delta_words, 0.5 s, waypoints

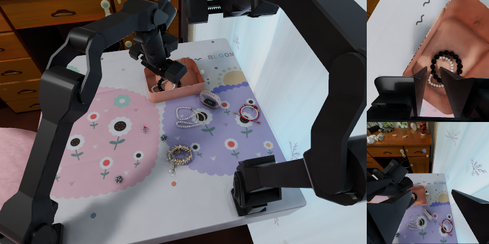R 86 282 496, -14 66 74, 98 1 19, 83. L -73 523 540, 9 98 19, 79 5 -61, 26. Camera 563, 0 83 56, 100 0 0

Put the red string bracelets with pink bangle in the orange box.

R right 0 L left 120 up 128 near 87 ccw 13 open 2
